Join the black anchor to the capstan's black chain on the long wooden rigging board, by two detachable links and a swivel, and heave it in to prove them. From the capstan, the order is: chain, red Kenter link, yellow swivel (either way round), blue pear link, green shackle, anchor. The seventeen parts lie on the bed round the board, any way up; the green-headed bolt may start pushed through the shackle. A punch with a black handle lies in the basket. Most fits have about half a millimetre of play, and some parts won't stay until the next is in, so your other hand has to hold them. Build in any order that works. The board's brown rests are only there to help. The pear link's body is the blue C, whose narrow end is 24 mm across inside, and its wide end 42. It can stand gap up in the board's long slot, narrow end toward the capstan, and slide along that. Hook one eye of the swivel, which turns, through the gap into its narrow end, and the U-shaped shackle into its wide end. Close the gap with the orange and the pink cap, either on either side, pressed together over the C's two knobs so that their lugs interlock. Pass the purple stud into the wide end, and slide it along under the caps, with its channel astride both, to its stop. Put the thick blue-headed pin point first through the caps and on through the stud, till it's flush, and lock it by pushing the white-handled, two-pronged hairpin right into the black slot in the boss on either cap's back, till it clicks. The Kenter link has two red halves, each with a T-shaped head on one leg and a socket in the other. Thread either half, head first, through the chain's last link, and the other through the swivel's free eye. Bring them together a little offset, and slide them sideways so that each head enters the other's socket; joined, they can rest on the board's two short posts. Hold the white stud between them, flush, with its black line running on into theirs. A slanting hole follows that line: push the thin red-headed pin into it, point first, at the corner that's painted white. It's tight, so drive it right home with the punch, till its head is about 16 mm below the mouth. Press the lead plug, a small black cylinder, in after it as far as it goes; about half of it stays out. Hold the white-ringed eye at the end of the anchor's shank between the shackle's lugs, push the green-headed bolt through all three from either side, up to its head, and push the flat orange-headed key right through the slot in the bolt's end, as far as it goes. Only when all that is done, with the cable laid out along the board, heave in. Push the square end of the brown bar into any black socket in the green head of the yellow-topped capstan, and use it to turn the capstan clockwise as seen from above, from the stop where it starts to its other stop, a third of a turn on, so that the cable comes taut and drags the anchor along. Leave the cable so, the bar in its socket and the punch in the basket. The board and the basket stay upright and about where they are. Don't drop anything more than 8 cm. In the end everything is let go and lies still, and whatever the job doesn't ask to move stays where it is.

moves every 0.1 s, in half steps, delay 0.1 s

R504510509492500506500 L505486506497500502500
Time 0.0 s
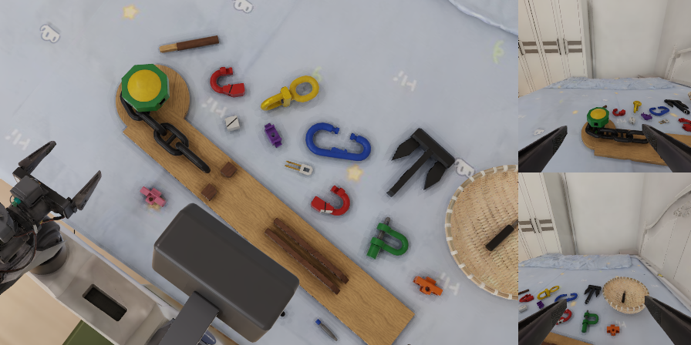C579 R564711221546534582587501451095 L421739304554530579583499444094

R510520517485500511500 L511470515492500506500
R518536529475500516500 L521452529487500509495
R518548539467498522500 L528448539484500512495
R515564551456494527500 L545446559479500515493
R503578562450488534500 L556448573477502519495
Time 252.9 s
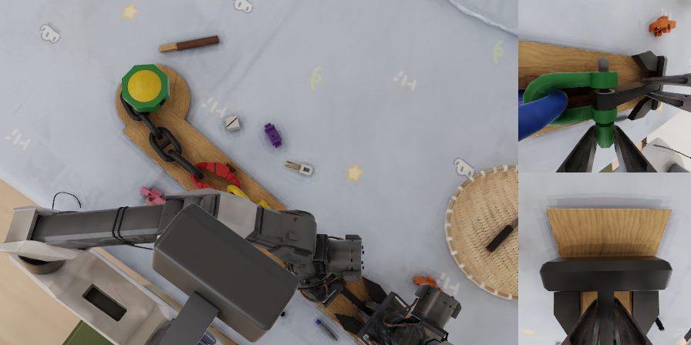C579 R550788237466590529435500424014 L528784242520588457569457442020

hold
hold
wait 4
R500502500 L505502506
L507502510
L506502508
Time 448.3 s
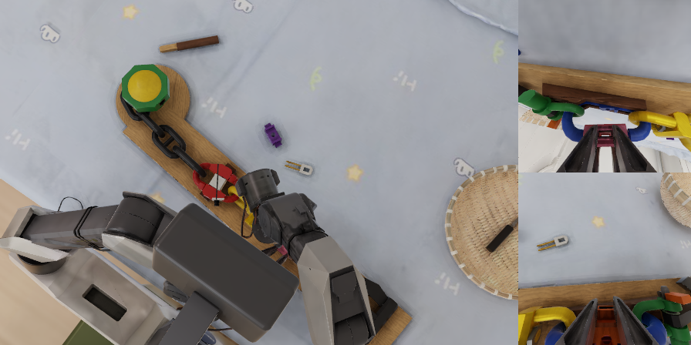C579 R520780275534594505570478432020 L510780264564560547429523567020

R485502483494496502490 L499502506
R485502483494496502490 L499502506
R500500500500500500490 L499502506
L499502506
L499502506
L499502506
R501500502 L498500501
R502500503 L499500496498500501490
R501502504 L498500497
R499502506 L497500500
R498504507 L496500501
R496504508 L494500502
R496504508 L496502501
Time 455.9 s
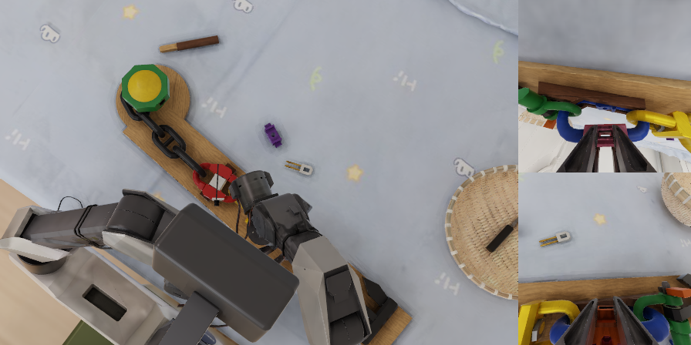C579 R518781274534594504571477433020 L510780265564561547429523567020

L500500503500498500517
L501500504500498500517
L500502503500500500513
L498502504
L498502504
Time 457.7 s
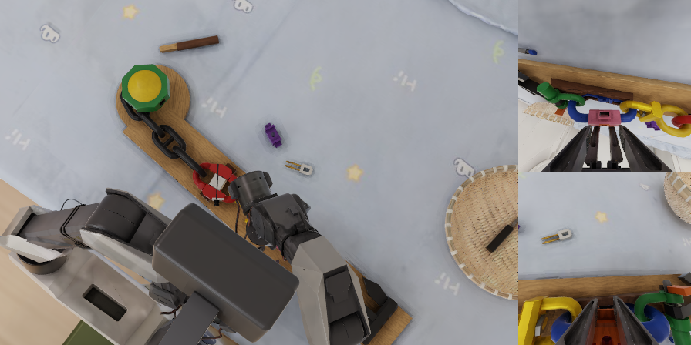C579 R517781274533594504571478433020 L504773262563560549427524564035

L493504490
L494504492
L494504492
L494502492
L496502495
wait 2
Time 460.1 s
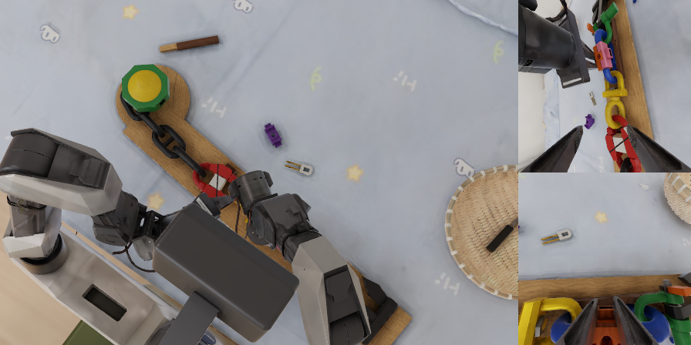C579 R518781274533594504571478433020 L483768288560571536454568443058

L504510566461454477506
L508510569461452477500
L514514569461452477506
L520516572462452476500
L526524573461452477506
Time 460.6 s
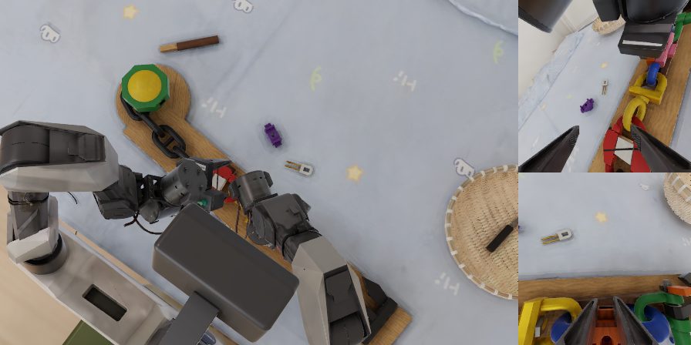C579 R518781274533594504571478433020 L485770302561572533498543410066

L527528572461454477500
L532530568465458479505
L534534564467460482500
L540536555472468486505
L543536548479474488500
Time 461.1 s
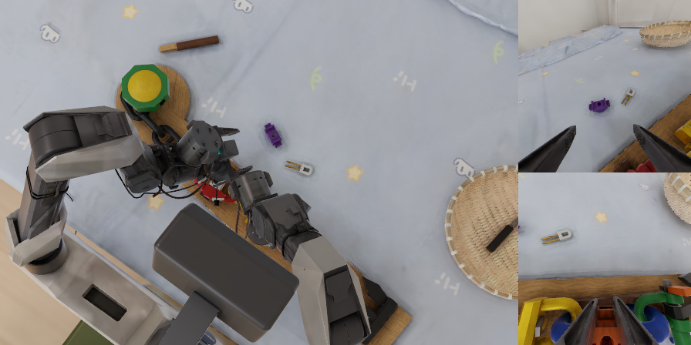C579 R518781274533594504571478433020 L494776317563570532538508408074

L538534534485482493500
L533532525489488495500
L519520513493494498500
L508510507
L502504503
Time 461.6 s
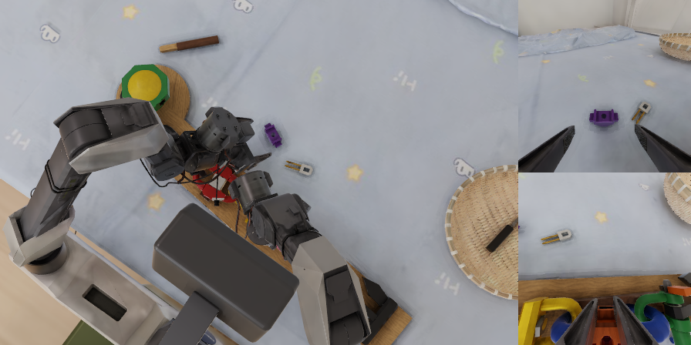C579 R518781274533594504571478433020 L500781322563570532546499411076

L502502503
L502502503
L502502503
hold
hold
hold
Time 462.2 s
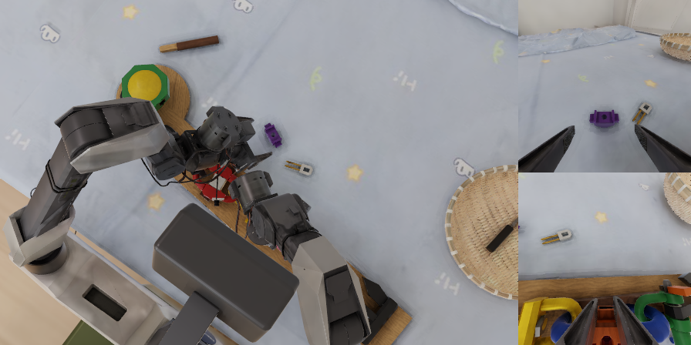C579 R518781274533594504571478433020 L501782323563570532547498412076

hold
L506510505
L513522508
L518534511
L520538510501500502500
L513526508
L509522506
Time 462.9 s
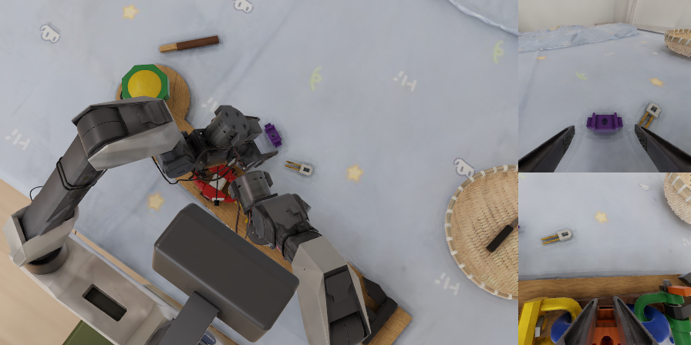C579 R518781274533594504571478433020 L504788324563571532547498412076

L511520509
L513520508
L509516506
L508512504
L509512506
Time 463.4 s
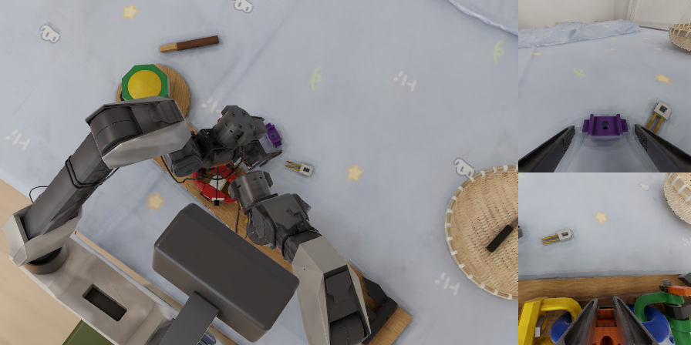C579 R518781274533594504571478433020 L507792326563571532547498412076

L511512505
L511512505
L508508504501502502500
L504504502
hold
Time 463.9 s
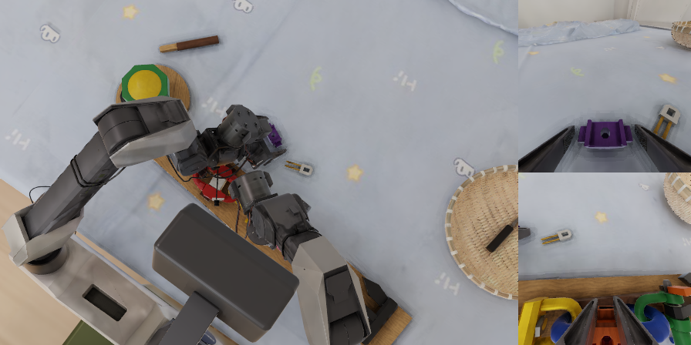C579 R518781274533594504571478433020 L509794327563571532547499412076

hold
hold
L500502500500500500460
L500502500500500500460
L500500500500500500460
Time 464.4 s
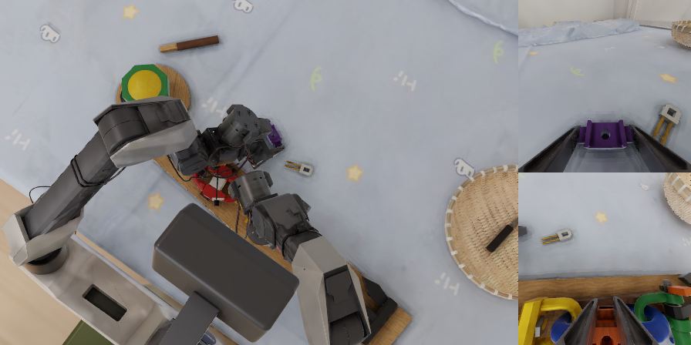C579 R518781274533594504571478433020 L509794327563571532547499412054

L501500502500500500460
L501500502500500500460
L500500500500500500460
L500486500
L502472499
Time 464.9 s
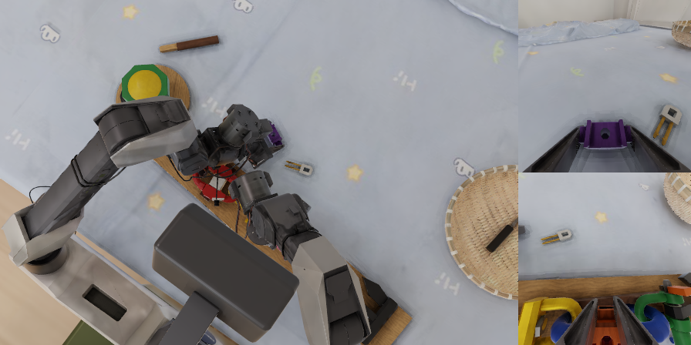C579 R518781274533594504571478433020 L509794327562571532547499412054

L502458499
L506446501
L505448504
L506454501
L504472502
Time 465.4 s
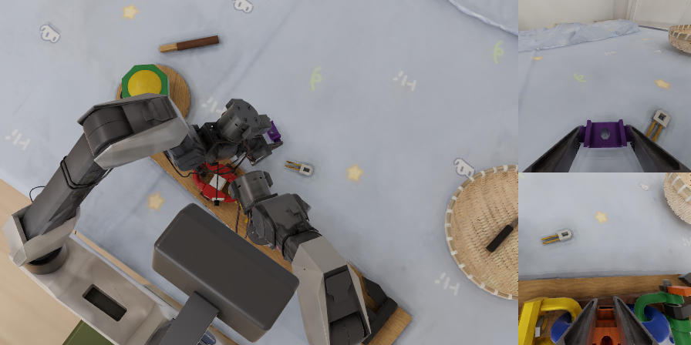C579 R518781274533594504571478433020 L508786327562572532546499411054

L504484502
L503494500
L502494499
L503494500
L503494500
L502496499
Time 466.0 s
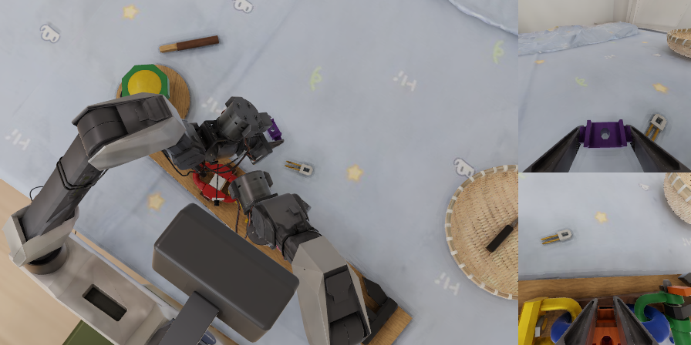C579 R518781274533594504571478433020 L508784327562571532547499412054

L500496500
hold
hold
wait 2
L504504499498490501490
L508506501497482502490
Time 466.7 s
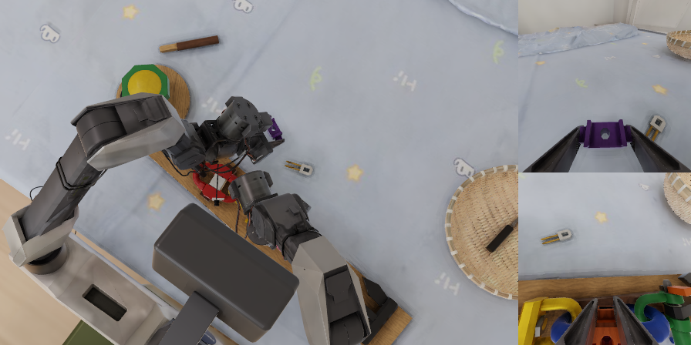C579 R518781274533594504571478433020 L508784328561572534550499414054

L522506499495474504490
L526510501496466505490
L533508498498464504490
L522508496498480501490
L512506493
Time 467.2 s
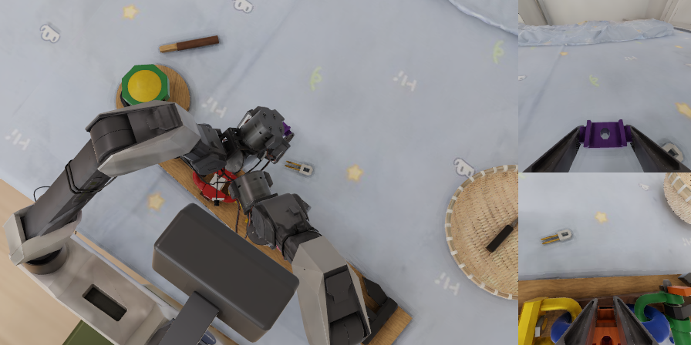C579 R518781274533594504571478433020 L513784328548574547571498430054

L502506496
L502504499
L500504500
hold
hold
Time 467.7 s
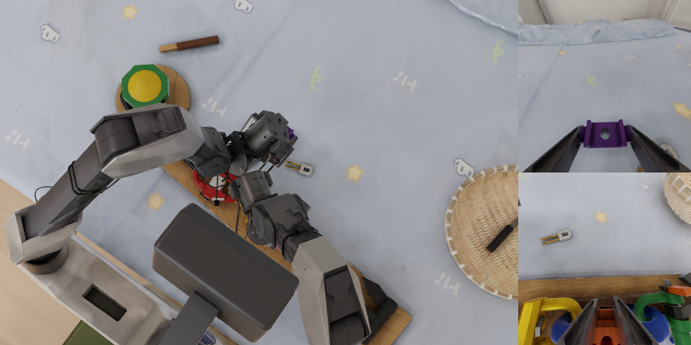C579 R518781274533594504571478433020 L513785328548574547571498430054

hold
L486502508501494502490
L473504517503490500490
L454506526502484499490
L441510531500480500490
L442506532501480502490
L450504527503482500490
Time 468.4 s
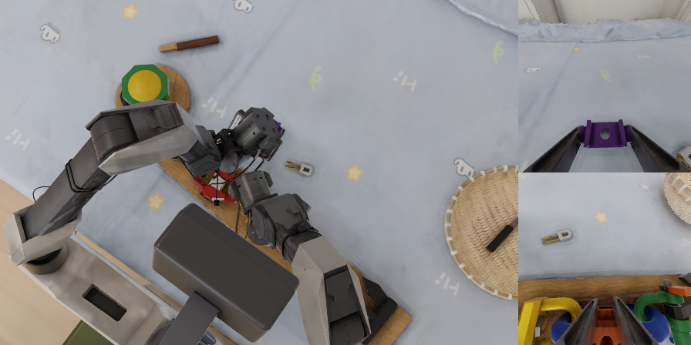C579 R518781274533594504571478433020 L504787333541574553579499439054

L461502521503486500490
L472512513501492502490
L483516507
L488520504500496500490
L490520500
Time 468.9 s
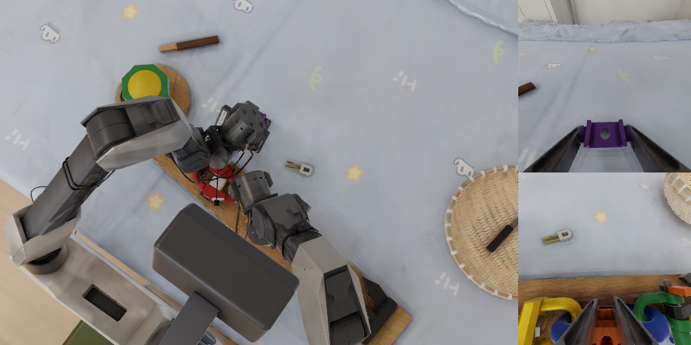C579 R518781274533594504571478433020 L499790337538573557584499445054

L494518499
L494516499
L494518499
L494520499
L496516498
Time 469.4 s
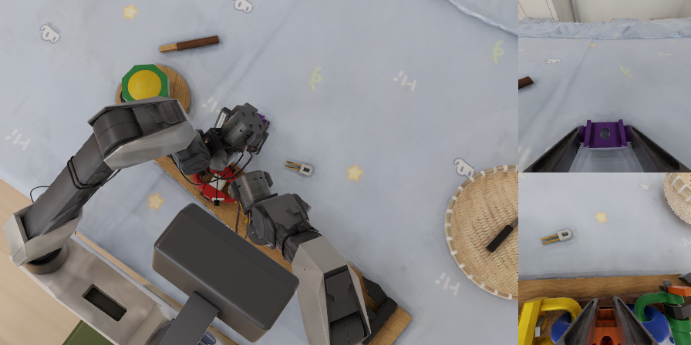C579 R518781274533594504571478433020 L498793337538573558584499446054

L496510498
L496506498
L497502500
L497502500
L497502500
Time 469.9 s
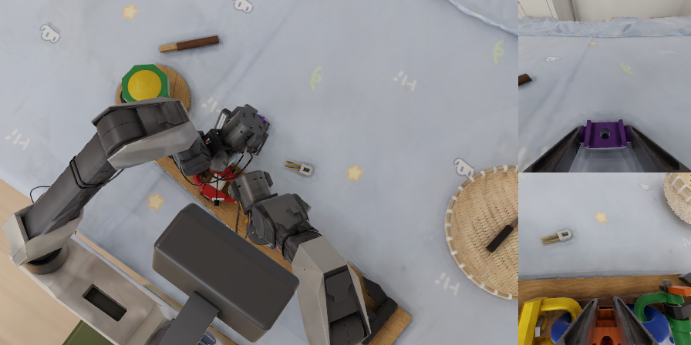C579 R518781274533594504571478433020 L498794337537573557584500446054

L497502500
L497502500
L497502500
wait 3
L500500500500502500514
L500500500500502500514
L500500500500500500512
hold
hold
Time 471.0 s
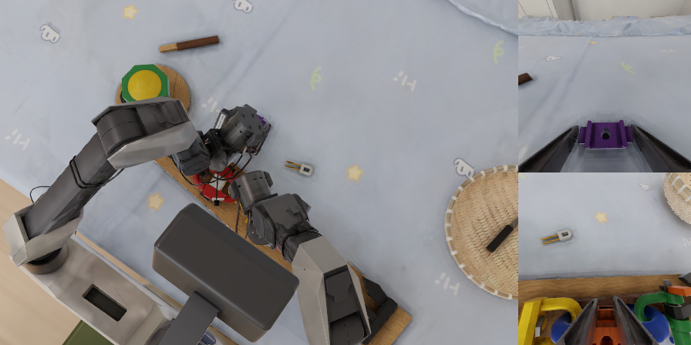C579 R518781274533594504571478433020 L498794337537573557584500446066

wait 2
L495488489
L490474480
L487466479
L489464478
L493476488
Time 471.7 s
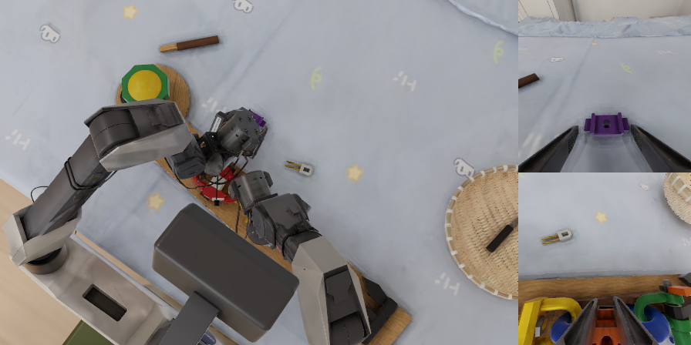C579 R518781274533594504571478433020 L495790334537573557584500446066

L498488494
L500496500
hold
hold
R497500502
R494500505
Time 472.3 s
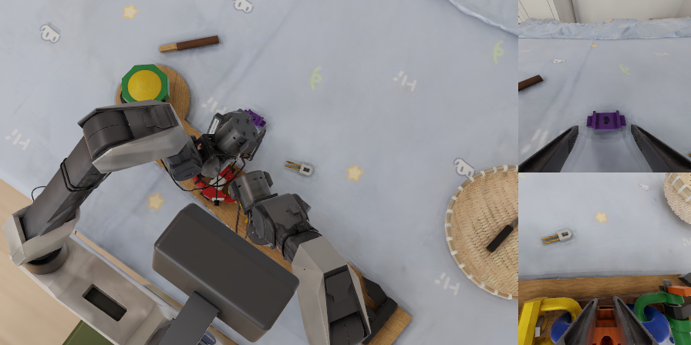C579 R518781274533594504571478433020 L495789333537573557584500446067

R494500505
R497500502
hold
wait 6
L497486502492496496500
L494472505485494493500
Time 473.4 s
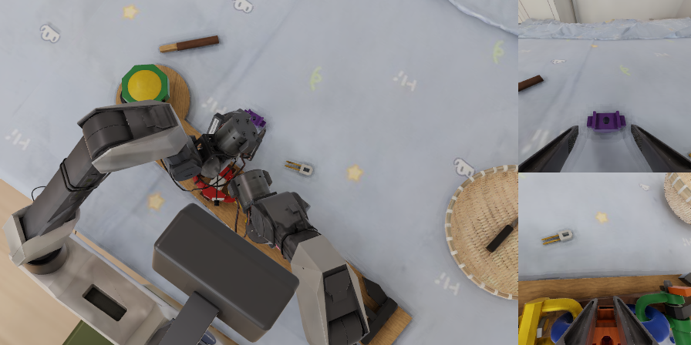C579 R517781274533594503571478433020 L494789332536575556585498447067

L493460510476490490500
L492454516471486487500
L489454518465480486494
L487456519459476485494
L486460525452470485493
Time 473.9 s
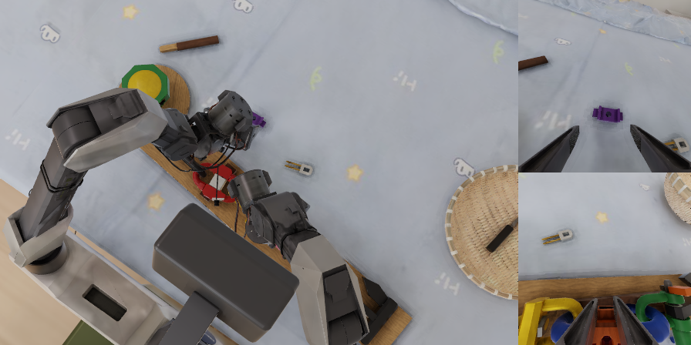C579 R517781274533594503571478433020 L491781332538586534590476463062

L486462528448466486500
L486470528449464488495
L486478528450462489500
L487488527450462492494
L487496527448462493495
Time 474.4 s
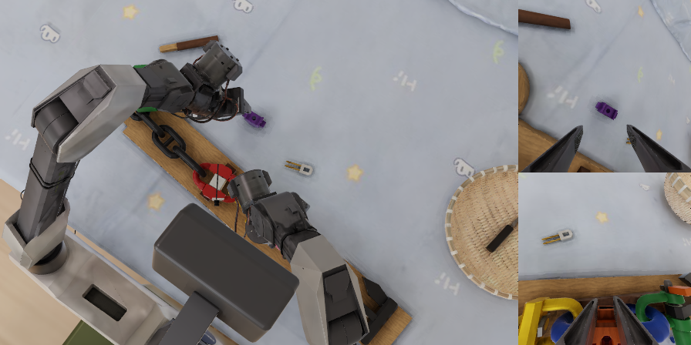C579 R517781274533594503571478433020 L488774335542591502590458510054

L486504525448460496494
L486508525447458499500
L489512525448460496494
L490516527449460498500
L489522525451462501495
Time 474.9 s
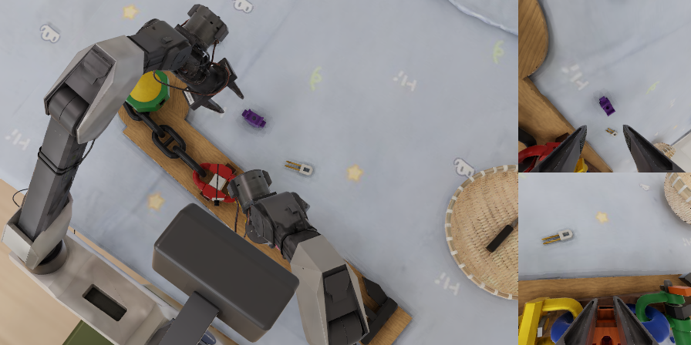C579 R517781274533594503571478433020 L485774339550583475576473559045

L492524523454464499500
L493528520462470498500
L493530518467474499500
L498528514476480500500
L497528512481484501500
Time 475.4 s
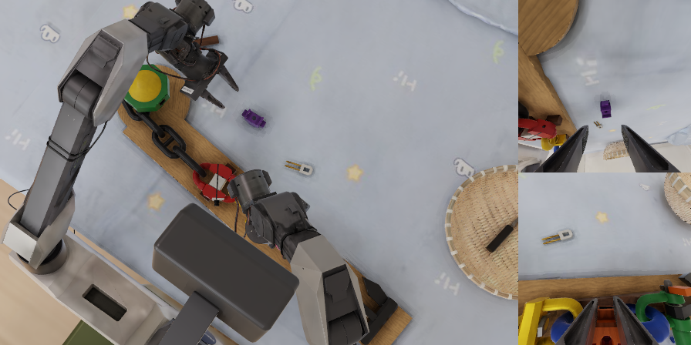C579 R517781274533594503571478433020 L485779343559572463556497583042

L499516508490492500500
L498510507
L501502504
hold
L501502504
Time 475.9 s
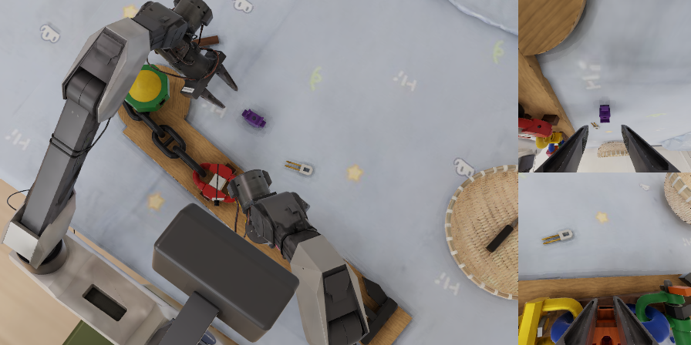C579 R517781274533594503571478433020 L484781344559571462554500584042

hold
hold
hold
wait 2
L505512494
L513524488
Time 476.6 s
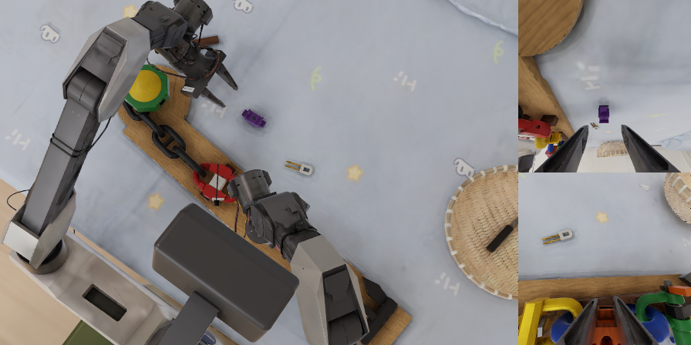C579 R517781274533594503571478433020 L485781345560571463554498584042

L516536481
L519540479
L511528485
L509522486
L509522489
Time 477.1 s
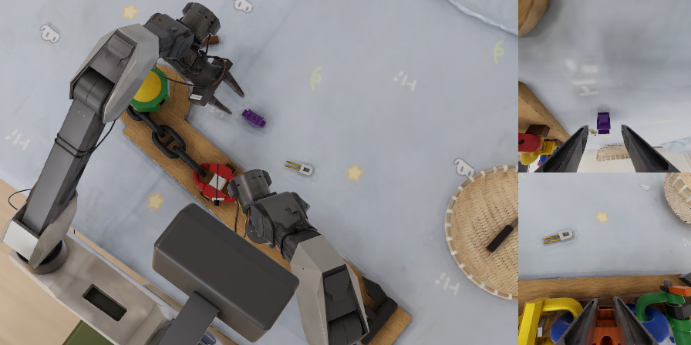C579 R517781274533594503571478433020 L488788342561570463553499585042

L511522487
L509520489
L509516489
L509514489
L507514490
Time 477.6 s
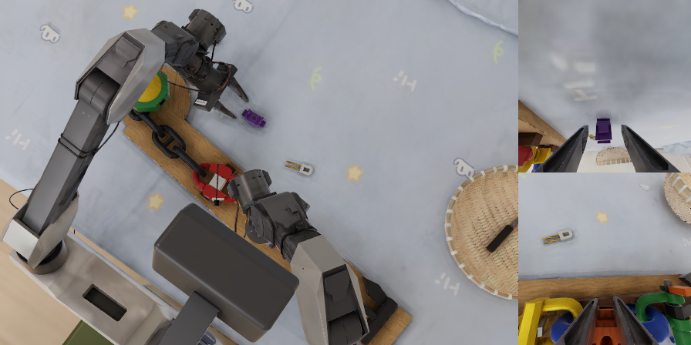C579 R517781274533594503571478433020 L490791340560570463553499585042

L509514491
L507512492
L504508492
L501504494
L500504497
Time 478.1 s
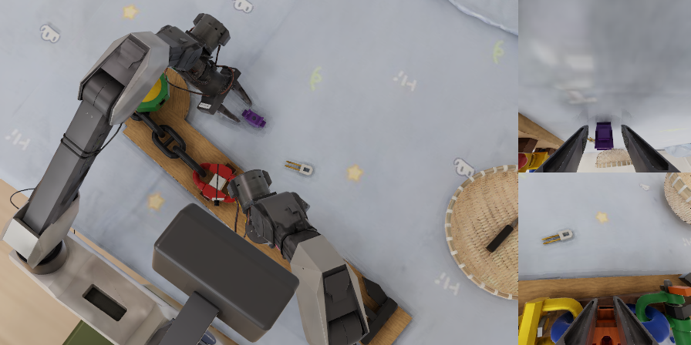C579 R517781274533594503571478433020 L492793339560570463554499584042

hold
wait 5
L499500498500500503460
L499500498500500503460
L502498499500500500474
L500500500500500500488
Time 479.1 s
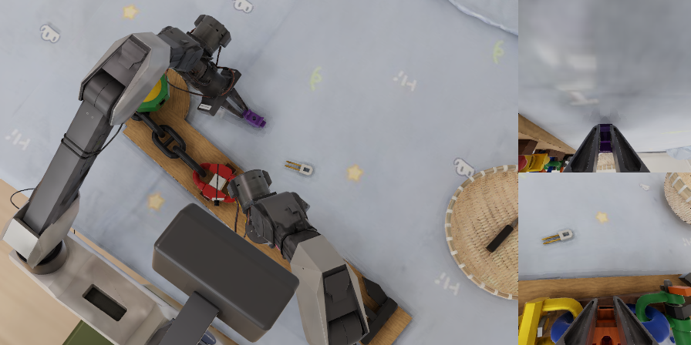C579 R517781274533594503571478433020 L492794339559571463554500584013

L500498500500500500488
L500498500500500500488
L501486502
L502472503
L502458503
L504448505
L504452505
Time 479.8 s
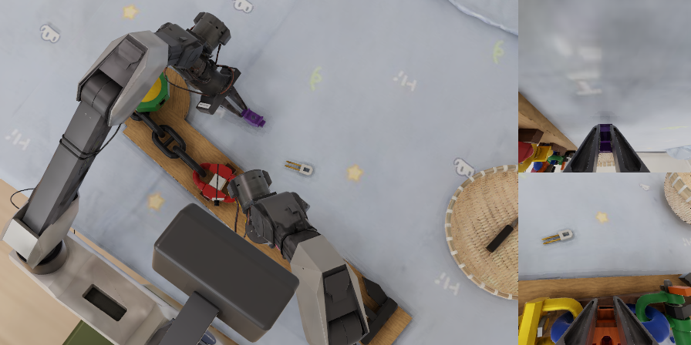C579 R517781274533594503571478433020 L491788339559571462554501584013

L504458505
L504474502
L504486502
L501494502
L501496502
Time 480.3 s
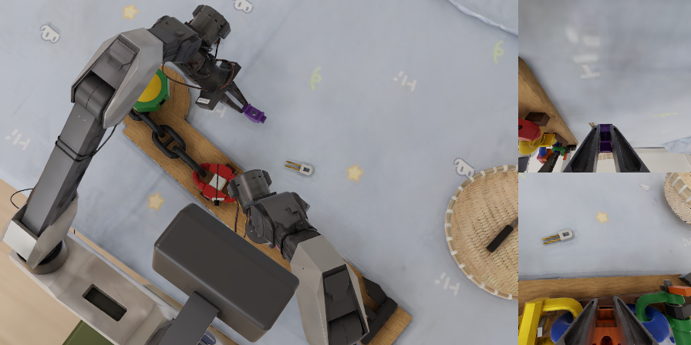C579 R517781274533594503571478433020 L492783339559571462554500584013

L501496502
L501496502
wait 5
L486492491505508496490
L473486480511514495490
L468480469516522495490
L470474462521530492490
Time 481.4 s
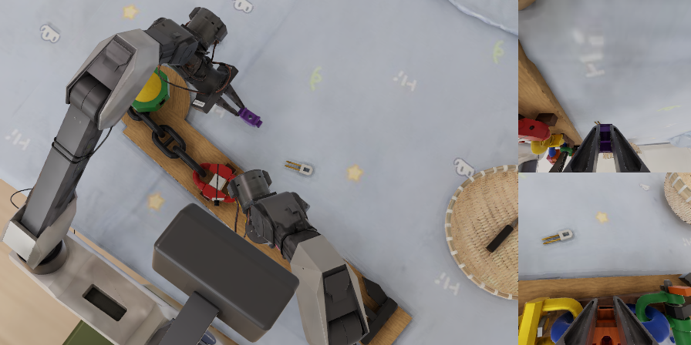C579 R517781274533594503571478433020 L488781335558572461562492578013

L471470454527538490490
L471470450531544488490
L476468443532550486490
L476470440535554484490
L478472439534558482490
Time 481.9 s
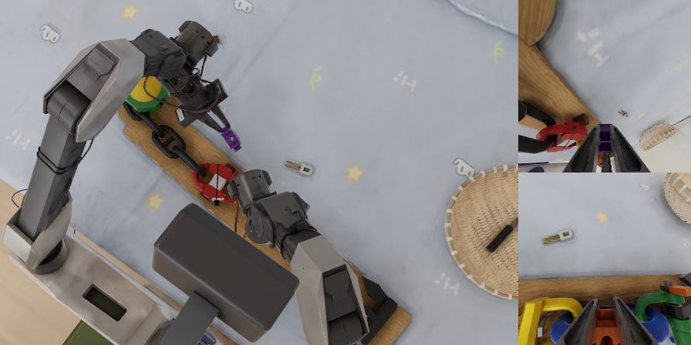C579 R517781274533594503571478433020 L481775323550577460585465539014

L479472441534558482490
L480474443533558484490
L483474443533558484490
L484476445533558484490
L484478445531560482490
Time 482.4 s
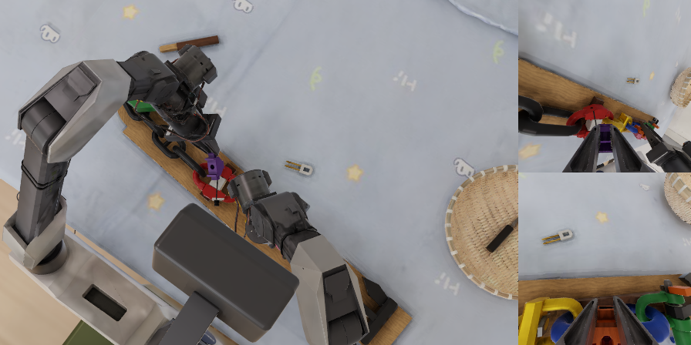C579 R517781274533594503571478433020 L477769310540583461583449478014

L485478446530560480490
L487480448529560482490
L488482449529560482490
L489482448529560482490
L489484448530562483490
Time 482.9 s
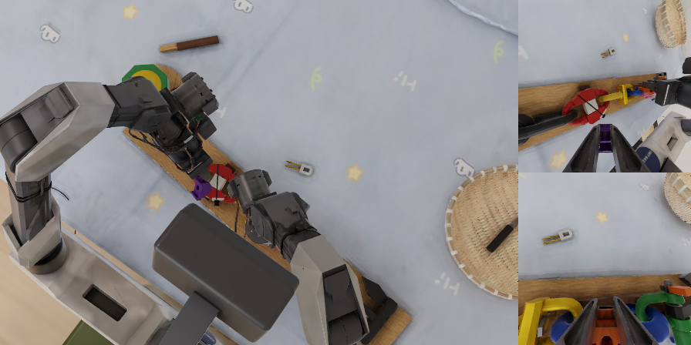C579 R517781274533594503571478433020 L474765297534587464546452426014

L491484450527562483490
L492484451527562483490
L491486454527562483490
L493488453524564482490
L494490455525564484490
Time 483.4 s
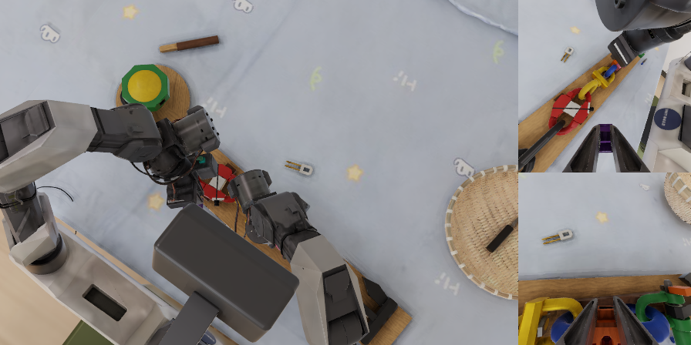C579 R517781274533594503571478433020 L472761286528591469489471405013

L497490458525562484490
L498490457525564484490
L498492460525564484490
L499494458524564485490
L499496461525564487490
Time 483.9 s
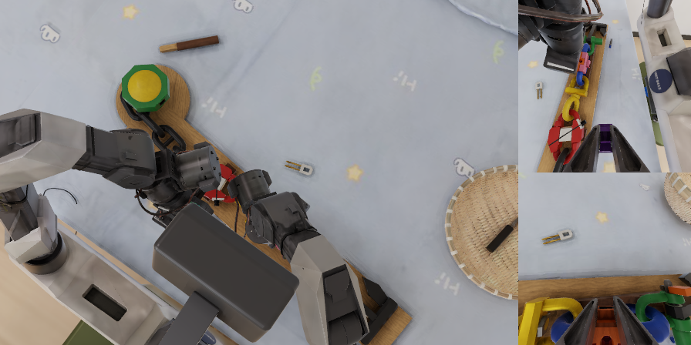C579 R517781274533594503571478433020 L471759277526594477435499424013

L502498462525564487490
L502500462525564487490
L503500463525564487490
L507502465526564488490
L511502467526564488490
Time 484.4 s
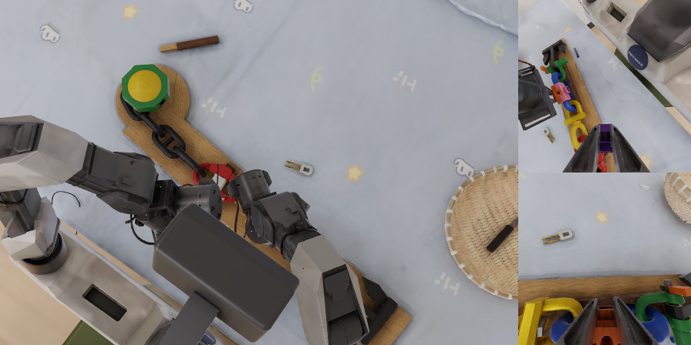C579 R517781274533594503571478433020 L473758269527595485406523475013

L514504468525564490490
L515506469527564490490
L519508471527564490490
L520508473527564490490
L528514477527562490490
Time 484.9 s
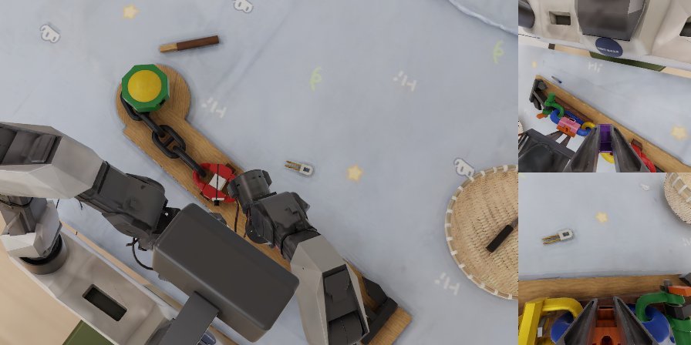C579 R517781274533594503571478433020 L476758263530595492413531539013

L536518478529562492490
L553512474538540484490
L565504467546518474490
L570534446548502467490
L570570439547488463490
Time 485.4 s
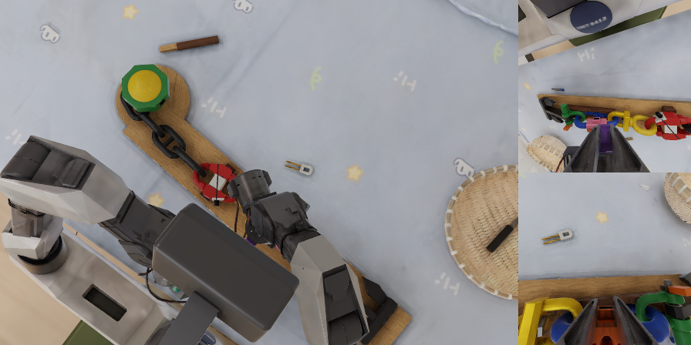C579 R517781274533594503571478433020 L495760257554582522432526569013

L554608441540488476490
L544626448531490485490
L539614469523492491490
L528604484515494497490
L526574508510496500490
